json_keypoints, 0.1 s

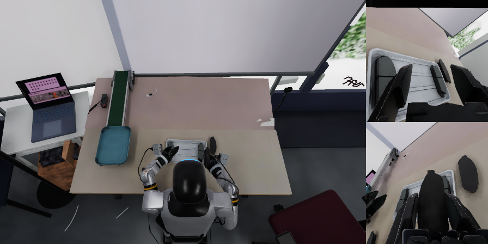R 276 -107 101, 88 36 -30, 11 -78 -62, 37. L 318 73 105, 81 -55 -21, -29 -69 66, 56. Camera -193 7 1189, 53 1 -85, 2 -100 -1
{"right": {"points": [169.9, -150.6, 137.7, 272.8, -85.2, 119.1, 278.9, -129.8, 83.7]}, "left": {"points": [220.8, 138.9, 130.3, 306.8, 47.0, 130.0, 329.1, 99.4, 79.8]}}

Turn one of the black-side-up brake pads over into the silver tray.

{"right": {"points": [184.7, -138.6, 136.3, 283.5, -67.0, 136.0, 293.4, -94.5, 102.9]}, "left": {"points": [218.1, 144.4, 123.8, 299.1, 49.7, 141.3, 325.4, 91.9, 84.2]}}
